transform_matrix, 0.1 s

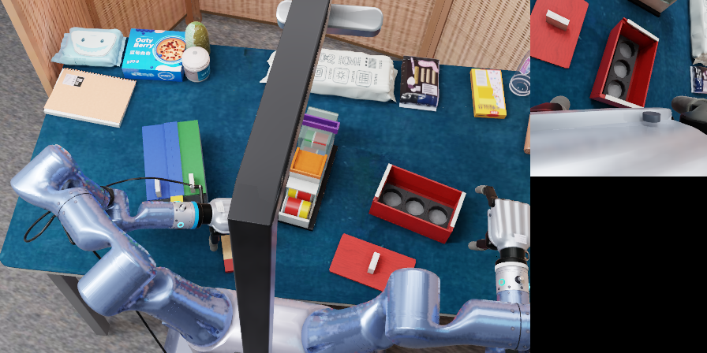R 307 -399 222, 41 49 -77, 88 0 47, 99, tips -22 47 137, -29 165 135, -29 83 76, -47 87 73, -63 88 64. L 249 102 59, -38 -14 -91, 32 -95 2, 98, tips 33 50 138, 37 167 132, 36 85 76, 53 87 71, 71 91 66. Camera -339 -48 1463, 48 7 -87, 15 -99 0
right matrix: -0.230 0.885 0.405 0.307 0.873 0.003 0.488 -0.399 0.430 0.466 -0.773 0.222; gripper: 0.099; thumb: -0.022 0.047 0.137; index: -0.029 0.165 0.135; middle: -0.029 0.083 0.076; ring: -0.047 0.087 0.073; little: -0.063 0.088 0.064
left matrix: 0.868 0.317 -0.381 0.249 0.283 -0.948 -0.143 0.102 -0.407 0.017 -0.913 0.059; gripper: 0.098; thumb: 0.033 0.050 0.138; index: 0.037 0.167 0.132; middle: 0.036 0.085 0.076; ring: 0.053 0.087 0.071; little: 0.071 0.091 0.066

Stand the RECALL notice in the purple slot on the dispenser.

left matrix: 0.875 0.293 -0.385 0.249 0.268 -0.956 -0.119 0.097 -0.404 0.001 -0.915 0.053
